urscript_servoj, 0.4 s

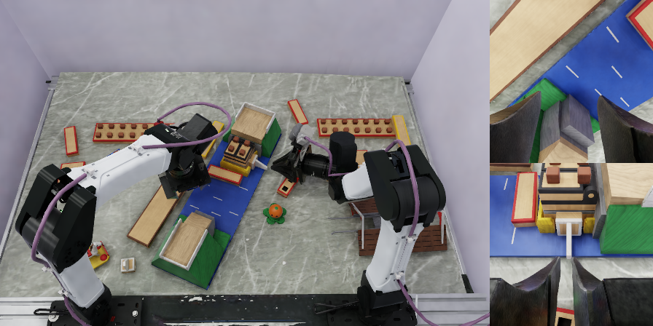R joints 10 110 37 47 -53 -19, 369 -111 58, 41 88 -25, 91 -42 -1, 12. L joints -39 98 72 -53 -15 -58, 281 114 91, 33 8 -94, 37 -93 5, 56. Camera -189 9 974, 52 -4 -85, -2 -100 3
servoj([0.1700, 1.9250, 0.6474, 0.8259, -0.9212, -0.3400]) # right
rq_move(221) # right
servoj([-0.6722, 1.7118, 1.2487, -0.9312, -0.2661, -1.0107]) # left
rq_move(90) # left

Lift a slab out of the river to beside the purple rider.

rq_move(223) # right
servoj([-0.6024, 1.8832, 1.4750, -1.0710, -0.1618, -1.3609]) # left
rq_move(86) # left
